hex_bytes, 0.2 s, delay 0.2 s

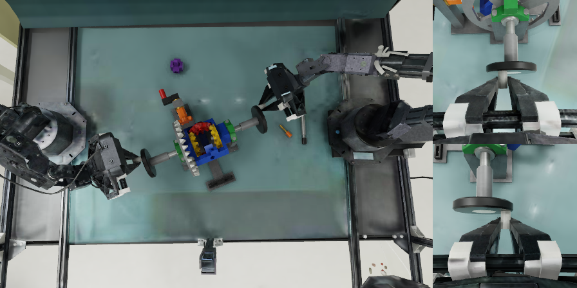R 146 699 226, -56 80 -23, -39 -1 92, 12. L -202 675 66, 54 81 23, 38 2 -93, 12. Camera 797, 2 99 16, 100 -2 0

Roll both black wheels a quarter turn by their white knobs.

7FC7FF8037FB8047FCD588007F3806800800800DA9
